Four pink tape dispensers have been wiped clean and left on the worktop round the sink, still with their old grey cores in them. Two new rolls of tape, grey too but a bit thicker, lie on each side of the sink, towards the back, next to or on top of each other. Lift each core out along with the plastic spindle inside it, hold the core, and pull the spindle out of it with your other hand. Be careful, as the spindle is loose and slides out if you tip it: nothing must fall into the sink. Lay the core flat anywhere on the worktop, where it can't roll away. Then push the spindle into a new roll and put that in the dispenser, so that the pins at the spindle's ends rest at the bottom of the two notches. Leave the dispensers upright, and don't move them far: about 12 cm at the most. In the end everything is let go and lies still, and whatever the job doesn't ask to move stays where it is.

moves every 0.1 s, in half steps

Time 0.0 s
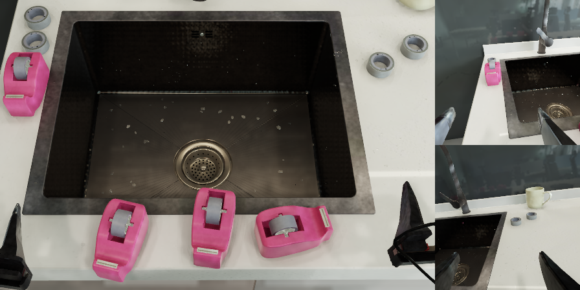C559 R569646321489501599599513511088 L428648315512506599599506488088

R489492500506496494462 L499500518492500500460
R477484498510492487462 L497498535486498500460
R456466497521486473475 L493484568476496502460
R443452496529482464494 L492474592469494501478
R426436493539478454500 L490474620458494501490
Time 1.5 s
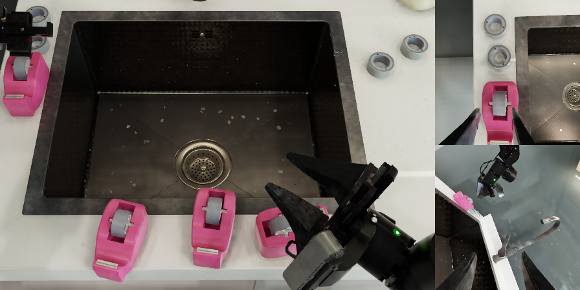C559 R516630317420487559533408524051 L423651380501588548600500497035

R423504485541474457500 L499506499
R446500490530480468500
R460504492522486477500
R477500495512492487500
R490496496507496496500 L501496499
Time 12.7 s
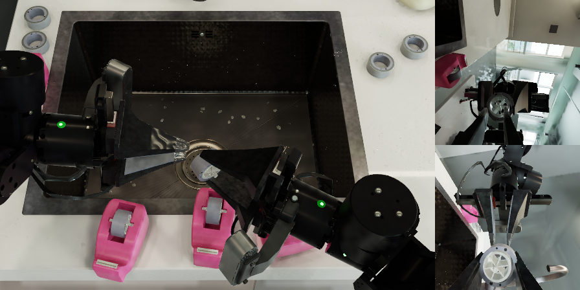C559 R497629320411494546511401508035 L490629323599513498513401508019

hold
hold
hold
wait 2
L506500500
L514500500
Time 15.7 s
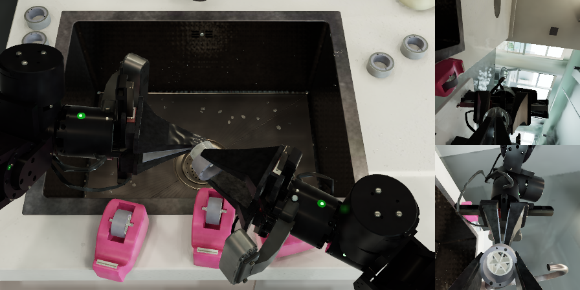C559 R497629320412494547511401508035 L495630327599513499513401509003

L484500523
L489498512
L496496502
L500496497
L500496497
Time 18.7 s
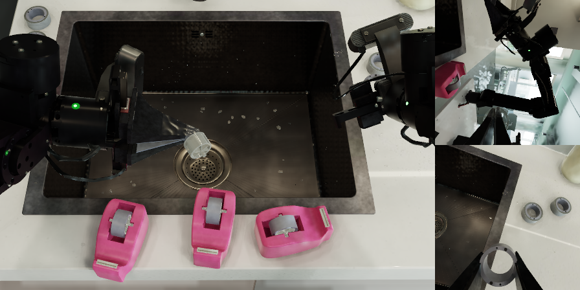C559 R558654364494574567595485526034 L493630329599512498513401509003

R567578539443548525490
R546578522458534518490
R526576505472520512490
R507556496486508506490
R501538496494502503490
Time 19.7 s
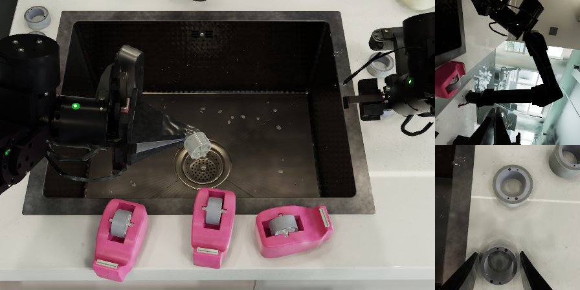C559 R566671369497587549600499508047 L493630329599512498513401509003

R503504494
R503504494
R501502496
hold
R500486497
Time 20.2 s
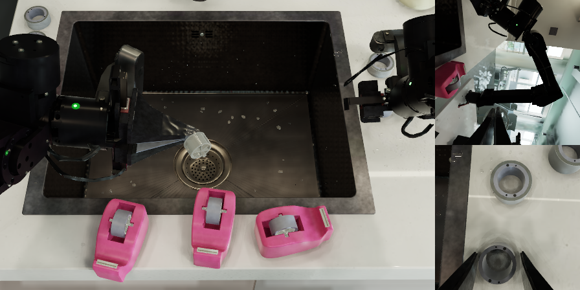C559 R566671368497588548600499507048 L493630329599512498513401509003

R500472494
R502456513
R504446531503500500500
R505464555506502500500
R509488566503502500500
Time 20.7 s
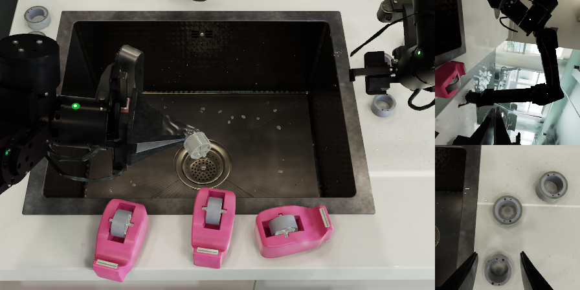C559 R567662376497586551600499506048 L493630329599512498513401509003

R507500556503502500510
R507498542503502500510
R502498521501500499506
R500500508
hold
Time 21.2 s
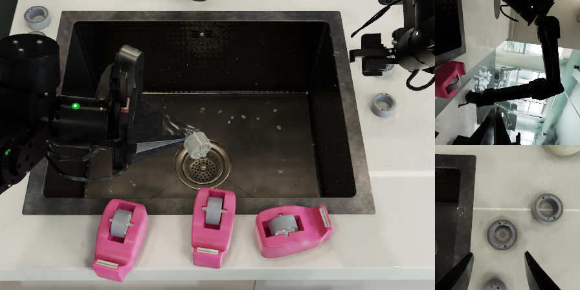C559 R568661383498585553600499505057 L493630329599512498513401509003

hold
hold
hold
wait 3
R499510513
R499520524497500500500
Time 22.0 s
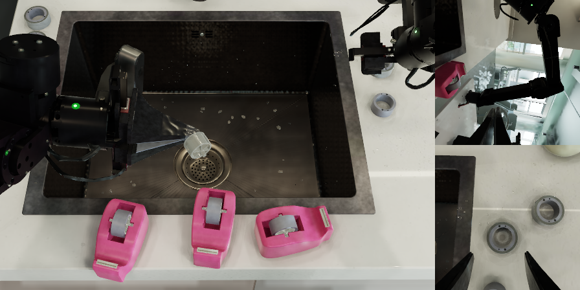C559 R568663384498585552600499505057 L493630329599512498513401509003

R499538530
R499548530
R499542521
R500530514
R502512507
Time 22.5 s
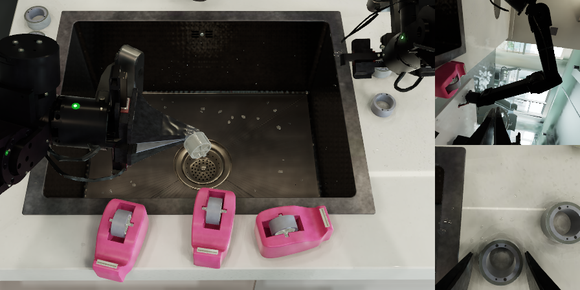C559 R568672389498586551600499505057 L493630329599512498513401509003

R502506504
hold
hold
R501502501500500500474
R501500501500500500474
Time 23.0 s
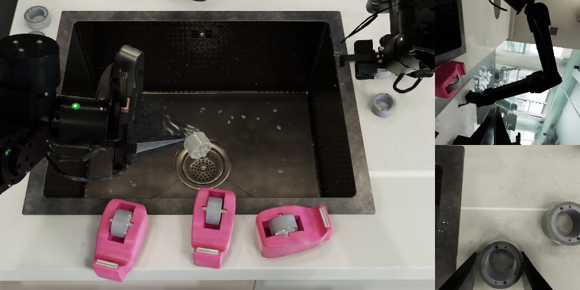C559 R568672389498586551600499505045 L493630329599512498513401509003

R501500501500500500484
R501500501500500500490
R501500501500500500490
R500500500500500500490
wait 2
R501486499
R501472496503500500490
R500442492508500500490
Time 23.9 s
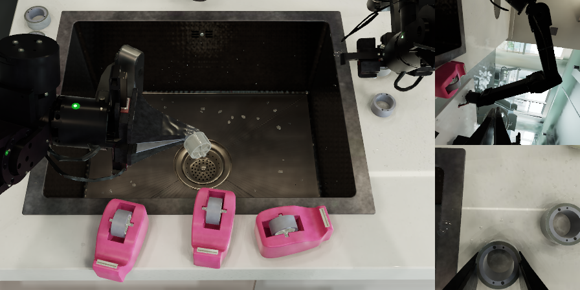C559 R568670389498586551600499505042 L493630329599512498513401509003

R500416489513500501490
R479400467528486494490
R458400443541472486490
R435406429550458479490
R428410431557452475490
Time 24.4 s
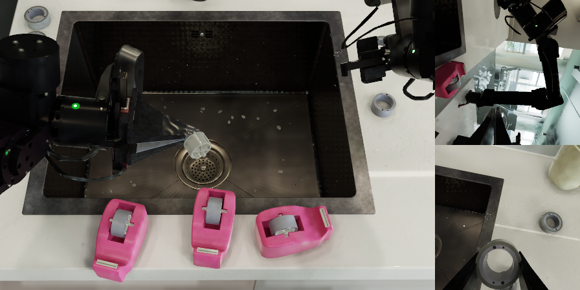C559 R560650377492570571597488522042 L493630329599512498513401509003

R428420428559450473490
R426422427560450472490
R425426425562450473490
R423432424560450475490
R423442421559450473490
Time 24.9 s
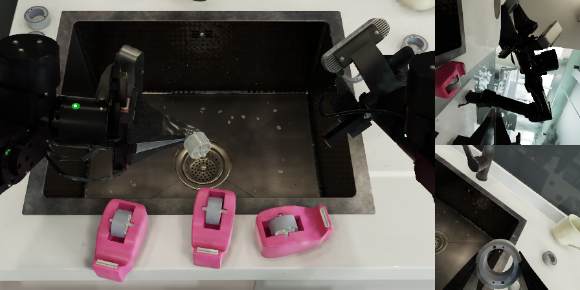C559 R543636358471538588576454545042 L493630329599512498513401509003

R422448420559450473490
R422458417559450473490
R422464414560448475490
R422474414560448475490
R422480411560448475490
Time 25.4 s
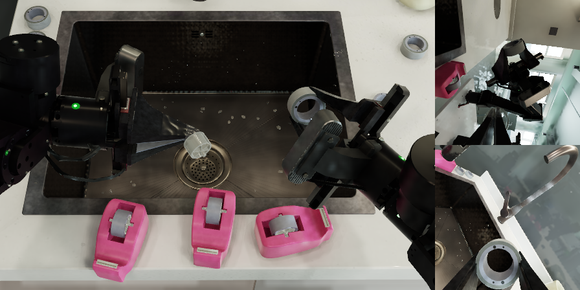C559 R525630339441510580544421542042 L493630329599512498513401509003

R423486410560450475490
R422490408560450475490
R420492413559452476490
R418494418556452476490
R422494451542466482490
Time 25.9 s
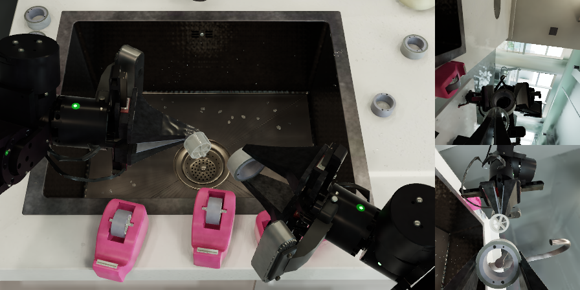C559 R506630320415497553514402517042 L493630329599512498513401509003

R427492480527478489490
R448488503514492497490
R465488511507498501490
R483492509
R494492503
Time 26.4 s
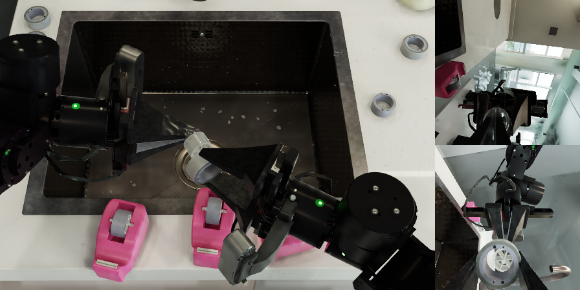C559 R497630320412496546509401509042 L493630329599512498513401509003

R499492499
R499492499
R499494499
R500494497
R501496499
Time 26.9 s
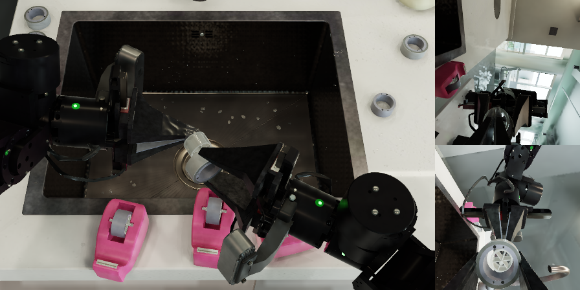C559 R496629320412495546510401509042 L493630329599512498513401509003

R500498500
hold
hold
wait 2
L496500493499496499498
L490500487499490499498
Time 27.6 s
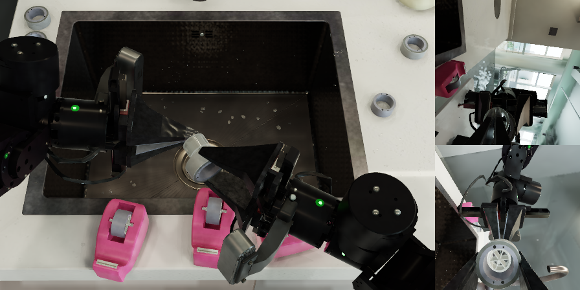C559 R496629320412495546510401508042 L493630328599512499512401510003

L494498489499492499498
L500496494
L504500496
L504500493
L505498491
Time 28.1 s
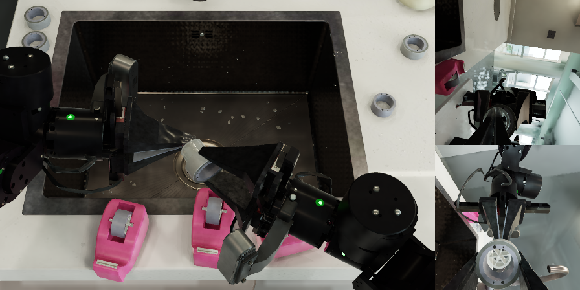C559 R496629320412495546510401509042 L492630326599512501511401511003

L505498491
L508500488
L511500486
L511498483
L511498483
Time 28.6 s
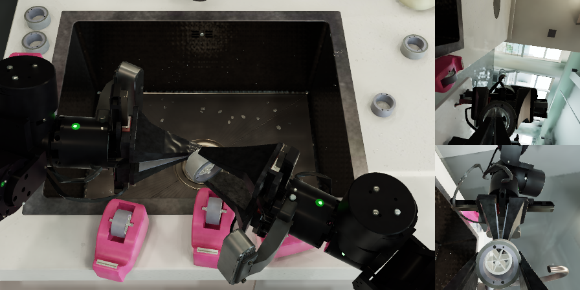C559 R496629320411495546510401509042 L494630323599512501511401511003

L507500490
L503500497
hold
hold
L501500501501498501514
L501500501501498501514
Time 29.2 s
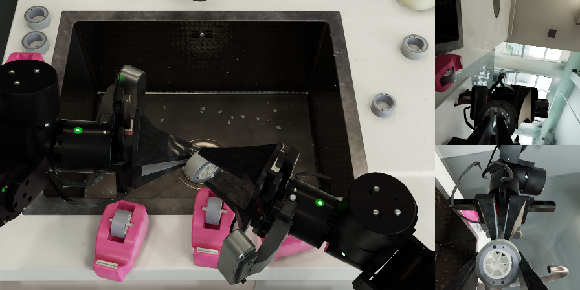C559 R496629320411495546510401509042 L495630322599512501512401511010

L500500500500498500510
hold
hold
hold
hold
L484498499
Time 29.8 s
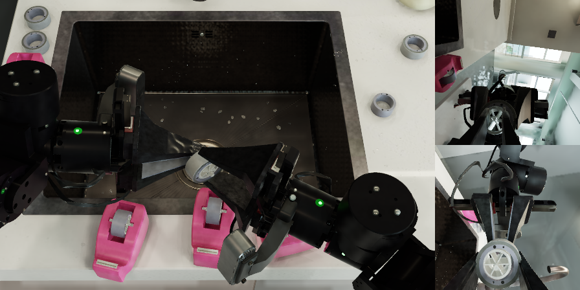C559 R496629320411495546510401509042 L495629322599512502511401511015

L469496501
L463496495523502511520
L467496488546502522520
L483496483569502532512
L494502483580502538500
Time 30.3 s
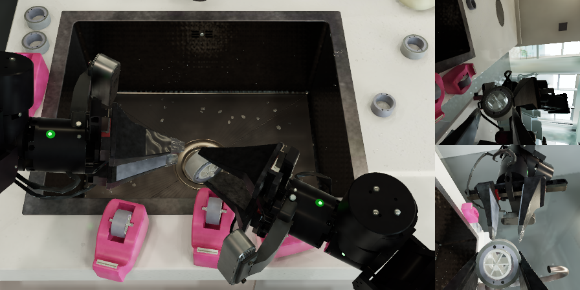C559 R496629320411495546510401509042 L489627321597523508525405481035

L502504483586502540500
L501502484587502542500
L501500487587500542500
L501500490586500540500
L504500490584500542500
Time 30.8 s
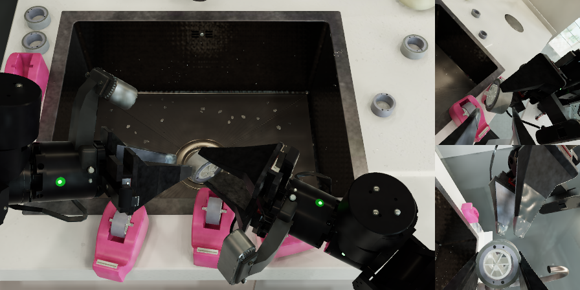C559 R496629320411495546510401509042 L490626316587540529548449428035

L504502493584500542500
L513506504574500535500
L524510515563498530500
L526512519536498518500
L522510521516498507500
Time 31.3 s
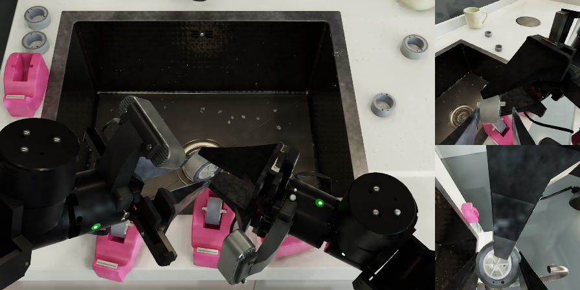C559 R496629320411495546510401509042 L494628316578541547553497415035

L513506515
L506500508
L503500503
hold
L502500504501500501473
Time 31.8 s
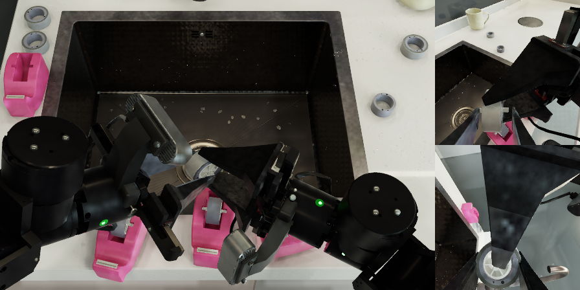C559 R496629320411495546510401509042 L495628318578541548554498416029

L500500503501500501473
L501500501501500501484
L501498499500502500491
L501498499500502500491
L501498499500502500491
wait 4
R500500500500500500516
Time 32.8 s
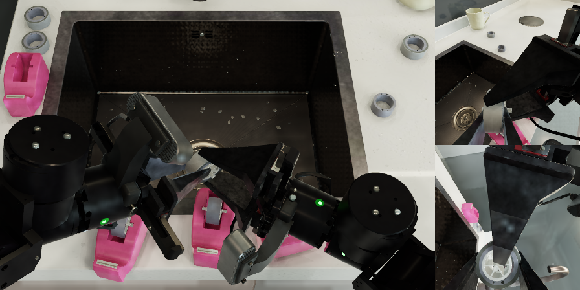C559 R496629320411495546510401509043 L495628318577541548554499416018

R500500500500500500516
R500500500500500500511
hold
hold
hold
hold
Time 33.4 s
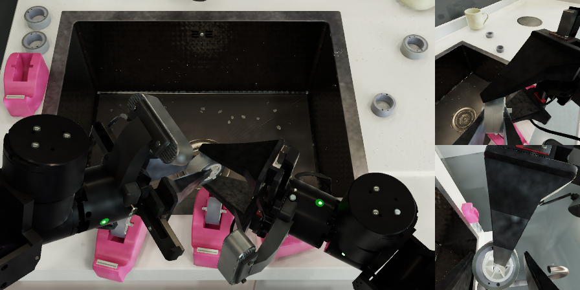C559 R496629320411495546510401509056 L495628318578541548553498415018

hold
hold
R514500491 L487494493
R528502485 L476488485
R541512484486502492500 L451494505499490504490
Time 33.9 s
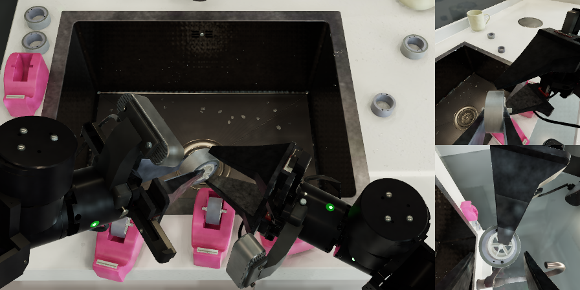C559 R500628319412495547511401509056 L492626317577540549554499416018

R543522481469502484500 L431508528493482510490
R539534485447504474500 L414526561486470517490
R534544491431504468500 L408528578483464520490
R532550492424506464500 L404534588481460520490
R534554488423506462500 L402538589478460520490
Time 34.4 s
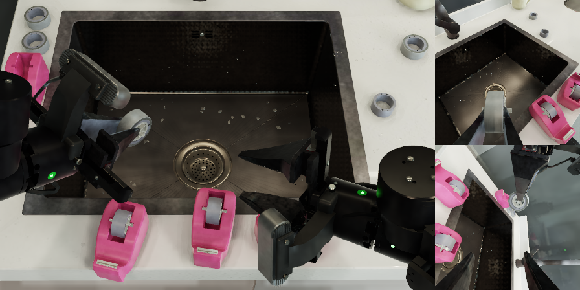C559 R509633317418532547493412548056 L472631334555556562575499434018

R534552485424506464479 L402536589476458519490
R535552484423506465479 L402536589475458518490
R535548481423508465487 L400534590473458513490
R535544478423508465500 L399536589472456512490
R535544478424506466500 L400536584472456509490
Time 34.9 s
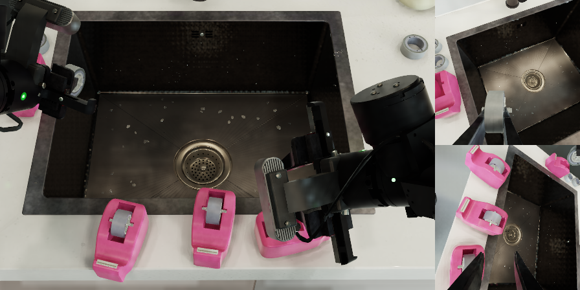C559 R517641317436573523481456587035 L449638357525573563593500463018

R536542477423506468500 L401536583470456508490
R532542475430506472500 L401536583470456505490
R526538473440504476500 L403536581470458505490
R515538476460502487500 L414542567475462503490
R507538479479500496500 L428548553477468501490
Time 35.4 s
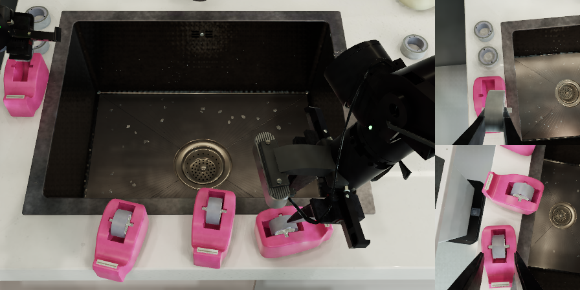C559 R523651315453588492481498598035 L427647377503585552600501494018

R501522484490500502500 L458548524484480499490
R497508492494498503500 L485546505493492499490
R496498493 L497526494
R496498490494498503500 L500508500
R496498490
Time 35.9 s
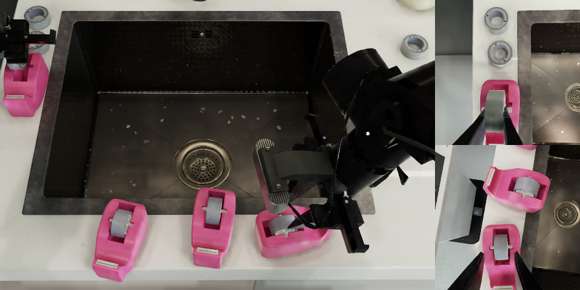C559 R523653315453588491482500598035 L423654379500588548600500499018

R496498490
R498498493
R500498494
hold
hold
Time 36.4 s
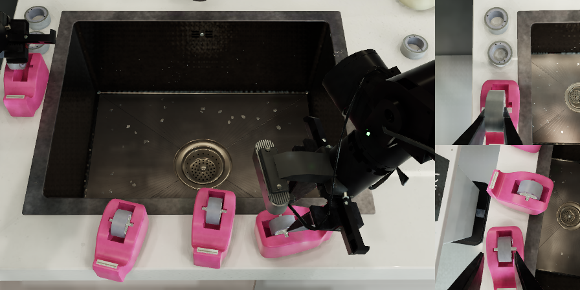C559 R523653314452587489481502598035 L423654379500588548600500500018

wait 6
L501504499
L503508500
L503508500
L503506500
L501506501
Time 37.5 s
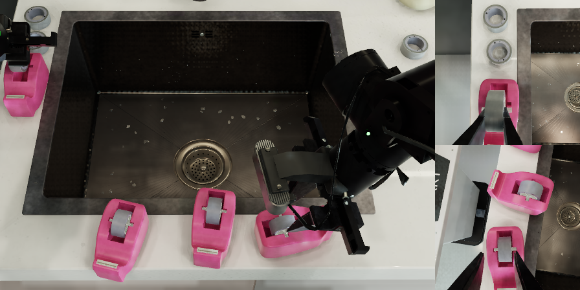C559 R523653314452587489481502598035 L423655379500588548600500500018

L501506501
L500510500
L500514500
L501516501
L500516503
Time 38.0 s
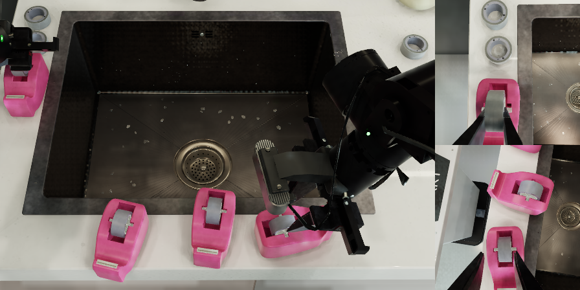C559 R523653314452587489481502598035 L423658379500588548600500500018

L501518501
L501518501
L500518500
L500516503
L500512500
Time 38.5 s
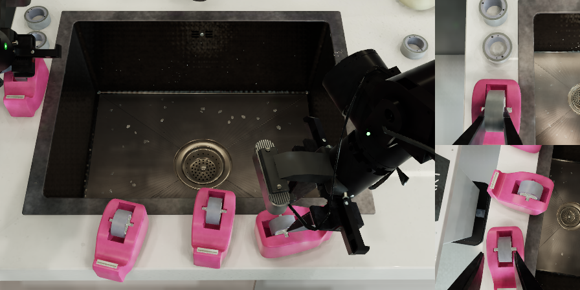C559 R523653314452587489481502598035 L423661379500588548600500500018

L500508500
L500504500
hold
L500504500
L500504500
L500504500
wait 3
R500512503500498500500 L500502500500500500515
R499522507500494500500 L500502500500500500515
